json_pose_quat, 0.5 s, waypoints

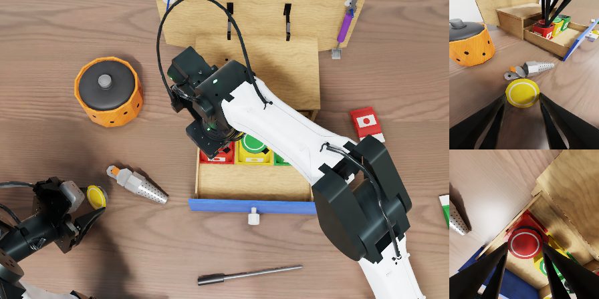R 347 66 80, 10 8 -99, 69 -72 1, 51. L 230 302 50, 60 -62 -50, -72 -70 0, 51. Camera 11 34 915, 35 2 -94, 1 -100 -2
{"right": {"position": [0.347, 0.066, 0.080], "rotation": [0.020, -0.926, -0.371, -0.063], "gripper": 0.051}, "left": {"position": [0.230, 0.302, 0.050], "rotation": [0.196, 0.798, -0.337, 0.459], "gripper": 0.051}}

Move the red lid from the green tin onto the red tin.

{"right": {"position": [0.349, 0.065, 0.076], "rotation": [0.017, -0.928, -0.368, -0.063], "gripper": 0.046}, "left": {"rotation": [0.197, 0.798, -0.337, 0.460], "gripper": 0.047}}
